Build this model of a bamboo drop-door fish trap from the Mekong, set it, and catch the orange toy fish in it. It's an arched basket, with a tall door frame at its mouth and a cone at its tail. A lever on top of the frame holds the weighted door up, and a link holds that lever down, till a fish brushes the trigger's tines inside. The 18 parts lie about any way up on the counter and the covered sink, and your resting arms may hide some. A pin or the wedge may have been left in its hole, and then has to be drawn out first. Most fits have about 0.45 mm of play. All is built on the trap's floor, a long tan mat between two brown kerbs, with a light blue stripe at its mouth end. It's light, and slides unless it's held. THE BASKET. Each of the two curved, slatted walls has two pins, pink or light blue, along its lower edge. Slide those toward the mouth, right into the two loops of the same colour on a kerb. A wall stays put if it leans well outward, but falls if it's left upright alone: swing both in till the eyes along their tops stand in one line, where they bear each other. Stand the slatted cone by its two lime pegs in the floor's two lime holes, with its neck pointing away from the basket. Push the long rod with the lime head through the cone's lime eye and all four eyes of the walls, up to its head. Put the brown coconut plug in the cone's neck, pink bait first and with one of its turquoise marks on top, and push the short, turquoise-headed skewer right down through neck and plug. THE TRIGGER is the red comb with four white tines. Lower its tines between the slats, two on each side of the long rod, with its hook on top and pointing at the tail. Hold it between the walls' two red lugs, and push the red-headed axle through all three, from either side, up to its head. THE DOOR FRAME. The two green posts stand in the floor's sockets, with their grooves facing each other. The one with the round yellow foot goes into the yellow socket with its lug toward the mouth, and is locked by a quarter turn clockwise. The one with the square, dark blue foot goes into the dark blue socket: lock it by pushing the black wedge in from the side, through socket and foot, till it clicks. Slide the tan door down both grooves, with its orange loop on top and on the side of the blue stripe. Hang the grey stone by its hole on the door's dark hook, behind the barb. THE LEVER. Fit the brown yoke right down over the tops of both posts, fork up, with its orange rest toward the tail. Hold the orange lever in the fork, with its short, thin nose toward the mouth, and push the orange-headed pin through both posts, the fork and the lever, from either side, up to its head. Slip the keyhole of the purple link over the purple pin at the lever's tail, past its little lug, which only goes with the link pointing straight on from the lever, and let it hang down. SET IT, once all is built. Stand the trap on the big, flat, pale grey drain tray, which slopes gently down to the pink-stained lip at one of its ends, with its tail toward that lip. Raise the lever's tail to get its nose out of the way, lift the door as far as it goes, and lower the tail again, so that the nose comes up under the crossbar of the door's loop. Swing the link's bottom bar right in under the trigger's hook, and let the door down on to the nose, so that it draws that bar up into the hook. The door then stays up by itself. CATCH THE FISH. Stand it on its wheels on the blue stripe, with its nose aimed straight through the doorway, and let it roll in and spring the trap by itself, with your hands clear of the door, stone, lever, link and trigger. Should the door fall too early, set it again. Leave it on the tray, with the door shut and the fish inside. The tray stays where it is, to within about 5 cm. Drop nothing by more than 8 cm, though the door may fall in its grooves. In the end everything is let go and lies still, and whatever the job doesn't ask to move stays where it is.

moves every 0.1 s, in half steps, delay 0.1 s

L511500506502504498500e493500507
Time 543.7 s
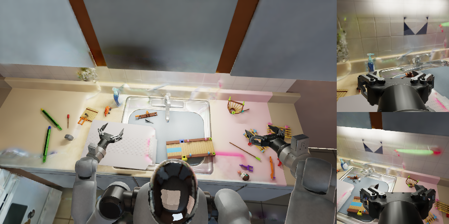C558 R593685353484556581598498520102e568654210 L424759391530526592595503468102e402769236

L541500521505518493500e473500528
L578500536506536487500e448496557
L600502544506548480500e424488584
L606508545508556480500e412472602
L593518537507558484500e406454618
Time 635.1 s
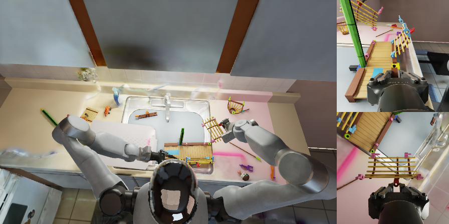C558 R577759392491581557445448565017e596633287 L514798350586550502503498400020e393687344

R454522492498466478490
R456524494498468478490
R456524494498468478490
R454522494497466476490
R456522494497466476490
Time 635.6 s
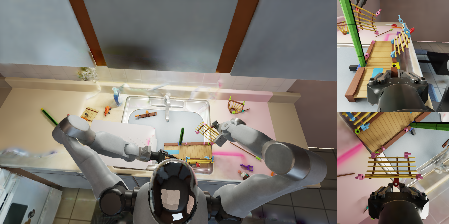C558 R567764391492584554419463546017e588631294 L514798350586550502503498400020e393687344

R456522496498468478490e494506532
R456524496498468478490e506512533
R453524497498468480490
R458522496498470480490
R475514495499480486490e510510520
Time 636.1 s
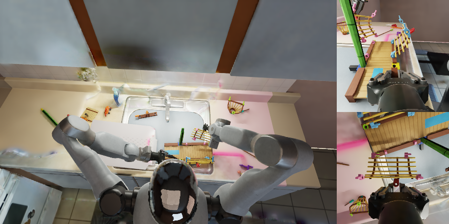C558 R557769390494586551404482520017e583632302 L514798350586550502503498400020e393687344

R479512496500484490490e528516519
R475512497499484492490
R477512496498484490490
R483508497499488492490e516512517
R490504500499494496490e533516512
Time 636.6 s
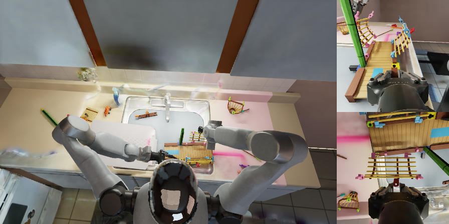C558 R552772389497587549400494504017e583633307 L514798350586550502503498400020e393687344

R486504501500494498490
R486506501499490494490
R485508499499490492490e511510516
R488506500501490494490e519514515
R487504498
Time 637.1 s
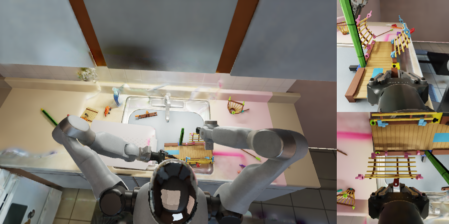C558 R550773389498587549400498498017e586636310 L514798350586550502503498400020e393687344

R495502497
hold
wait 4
R500504500
R500508502
R502510500498502500490
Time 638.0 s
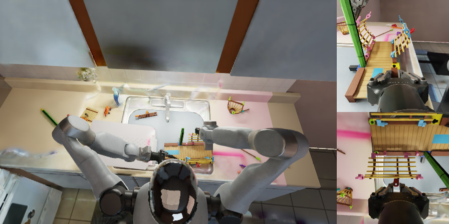C558 R549774389497587549400498496017e588637311 L514798350586550502503498400020e393687344

R502510500e521514512
R496504503e523514512
R486502501
R488498502
R490500502
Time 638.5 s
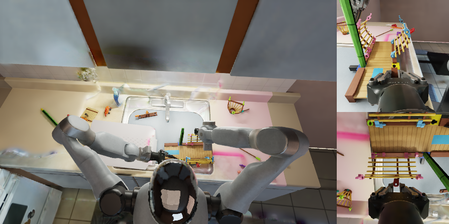C558 R548775389497587548400498497017e590639313 L514798350586550502503498400020e393687344

R490500502
R492500501e511508506
R492498501e514510508
R486498501
R490498502
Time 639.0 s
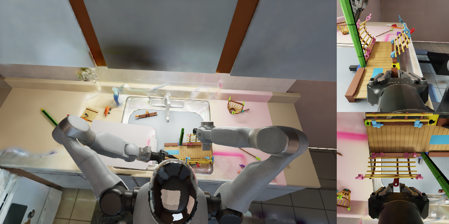C558 R545775389497588548400498497017e591640315 L514798350586550502503498400020e393687344

R490500502
R488500500
R486500501e504508509
R486500501e508510511
R486500501
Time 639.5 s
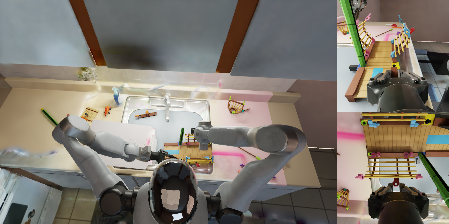C558 R544775389498587548400499497017e591641316 L514798350586550502503498400020e393687344

R484500501
R482500499
R479500498
R500500500500500500490
R500500500
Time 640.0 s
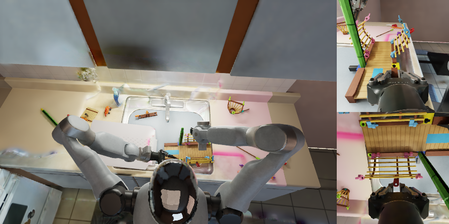C558 R543775389499587549400500499017e590641318 L514798350586550502503498400020e393687344

hold
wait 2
R502500500
R506500499
R510500498
R512500500
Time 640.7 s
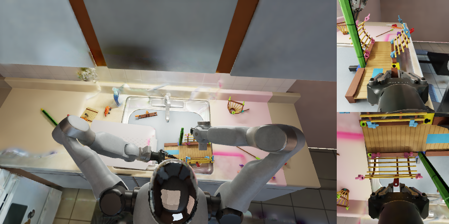C558 R543775389498587549400499498017e591641317 L514798350586550502503498400020e393687344

R508500500
R504500499e510506500
Re508504500
hold
hold
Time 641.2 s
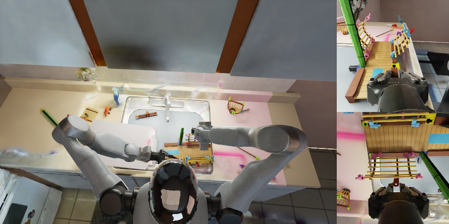C558 R544775389498587549400499498017e592642317 L514798350586550502503498400020e393687344

hold
R500500502
R498500502498502500490
R494500503
R488500502
R490500502
R492500501
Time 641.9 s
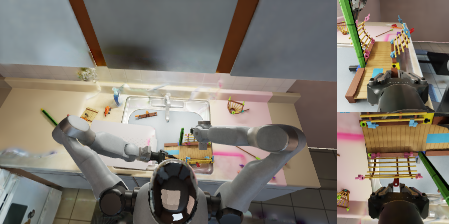C558 R543775389498588548400499499017e592642318 L514798350586550502503498400020e393687344

R492500501e505506507
R490500502e505508507
R488500500
R490500500
R496500501
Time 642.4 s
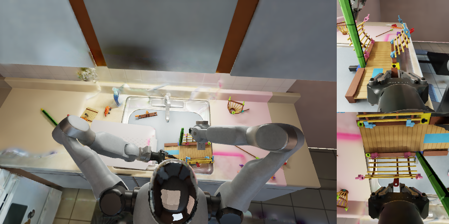C558 R541775389499588548400499499017e592643319 L514798350586550502503498400020e393687344

R492500501
R486500501
R488500500e503506506
R488498500e507506505
R490498500
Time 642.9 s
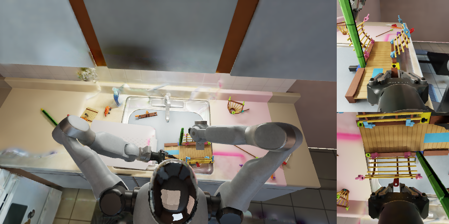C558 R541775389500588548400500500017e591643320 L514798350586550502503498400020e393687344

R490498500
R490500500
R490500500
R490500500
R490500500
R494500499
R500500500
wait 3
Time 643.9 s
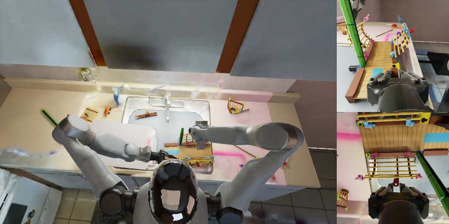C558 R541775389499588548400500499017e593644320 L514798350586550502503498400020e393687344

hold
R498502502494500501490
R498506509488500500490
R498508513485500499490
R498508513485500499490
R500506510489502498490
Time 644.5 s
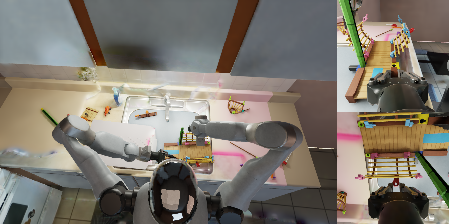C558 R541776391499591541400499499017e592645321 L514798350586550502503498400020e393687344

R500508510489502498490
R498508511487500498490e500516522
R500506508492500500490e507516517
R499504504
hold
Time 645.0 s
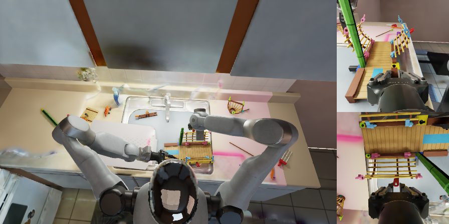C558 R541777392500594533400500499017e592647325 L514798350586550502503498400020e393687344

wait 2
R500500502500500500519 L500500500500500500518
R500500500500500500519 L500500500500500500518
R500500500500500500517 L500500500500500500516
R502500502500500500505 L500502500500500500506
hold
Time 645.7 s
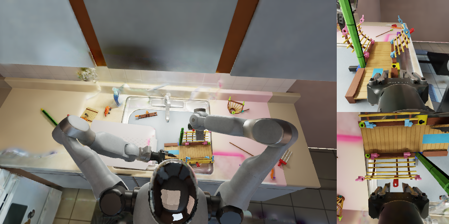C558 R540778392500594533400500499034e592647325 L514798350587550502503498400035e393686344

hold
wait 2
R499484496 L486492501
R500470490 L474484501
R500458488500504500500 L471474495497498496500
R501456485498508502500 L473470489495498493500
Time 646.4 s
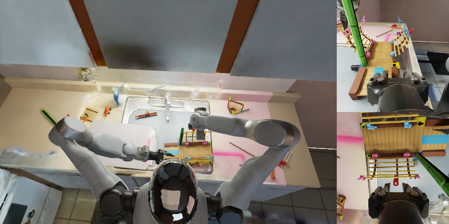C558 R541774391500595532400500500035e593646323 L511796350587550502503498400036e391685341

R504460489497516505500 L490464481490498488500
R508468490495522505500 L506460478484498483500
R510482498493528507500 L527460472479496477500
R513490504492532510500 L541466470477496476500
R515496505490534510479 L549472470479496477478
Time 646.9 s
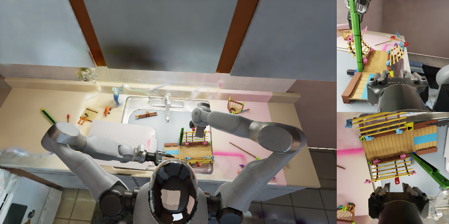C558 R542768388500596526402495519035e594643318 L513787345593537498504485401036e385687336

R515500505490536510479 L550480474483498483478e502552520
R515502503492536510485 L544490484488498488483e501548516
R517502503490534510500 L539496491492498491495
R516500501490534512500 L522500498
R515500503490536512500 L506500499
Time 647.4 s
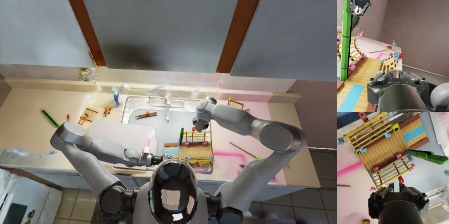C558 R544767388497598517413489549014e596645319 L523783340597525497504473404015e387697341

R515500501490536510500e500502502 Le481518483
R515502503490536510500e498500502 Le478522480
R519500503489534508500
R517500503489534508500
R517502503490536510500
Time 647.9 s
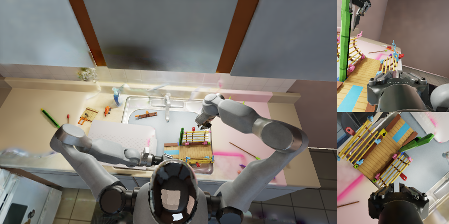C558 R547767388492599509434488574014e598646319 L524783340597524497504473404015e385700340

R516502501490536510500
R516500501488534510500 Le485516485
R515502501488534510500 Le485516485
R515502503490536512500
R514502499490536510500
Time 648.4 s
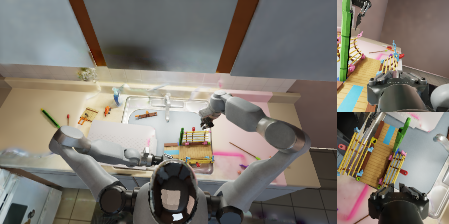C558 R550767388484599503462491592014e602649320 L524783340597524497504472404015e383701339

R516502499490534510500e511506496
R514504499490534510500
R513510502491530508500
R507512503493520507500
R502512500495512505500 Le492510491
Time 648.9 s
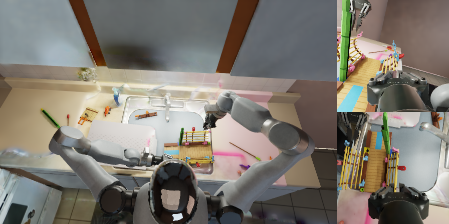C558 R553769388476597500490497599014e605652319 L524783340597524497504473404015e383701338

R502512500498508502500 Le490510492
R498512500
R497516496498504500500
R497516496
R497510496
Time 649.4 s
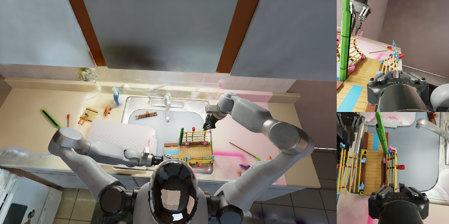C558 R553772389474597501496498600014e607653320 L524783340597524497504473404015e382703337

R497504496
hold
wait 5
R498510500 L510502500
R496518499 L518504499
R495520497 L518504501
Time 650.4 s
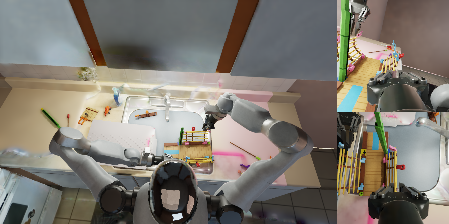C558 R552773389474597501496498600014e606654321 L525783340597524497504473404015e383703338

R498510498 L511502502
R498508498 L509502502
R498510500 L513504502
R496514499 L515504501
R496514499 L515502501
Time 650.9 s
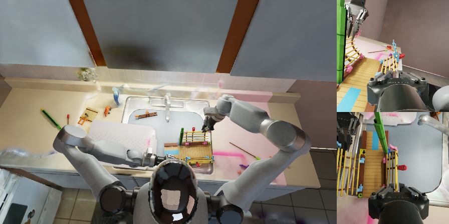C558 R552777388474597500496499600014e606655322 L528784340597525497504473404015e386704341

R496512499 L511502502
R498506498 L506500501
hold
R500500500500500500486 L500500502502500500485
R500498502500500500486 L500500502502500500485
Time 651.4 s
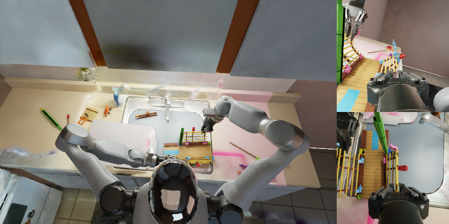C558 R551779388474597500496499600008e606656324 L530785340597525497503473404009e387705343

R500498502500500500493 L500500502500500500492
hold
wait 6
R501498494 L500496502
R500494488 L499494506
R501492482 L500490510
